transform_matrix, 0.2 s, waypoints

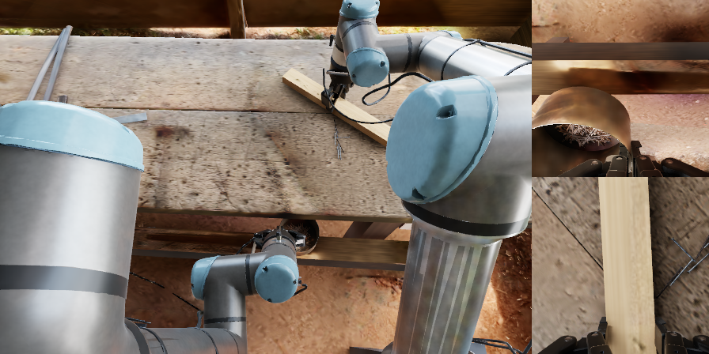R 690 -159 29, 0 0 -100, -75 66 0, 48. L 324 -9 -62, 54 0 -84, 0 100 0, 6. Camera 76 -10 763, 44 5 -89, 5 -100 -3
right matrix: -0.660 -0.751 0.004 0.690 -0.751 0.660 0.003 -0.159 -0.005 -0.001 -1.000 0.029; gripper: 0.048
left matrix: -0.839 0.000 0.544 0.324 -0.002 1.000 -0.003 -0.009 -0.544 -0.004 -0.839 -0.062; gripper: 0.006

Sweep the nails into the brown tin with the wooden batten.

right matrix: -0.667 -0.745 -0.001 0.695 -0.745 0.667 0.003 -0.160 -0.002 0.002 -1.000 0.025; gripper: 0.062
left matrix: -0.839 0.001 0.544 0.322 0.001 1.000 -0.001 -0.016 -0.544 -0.001 -0.839 -0.064; gripper: 0.000
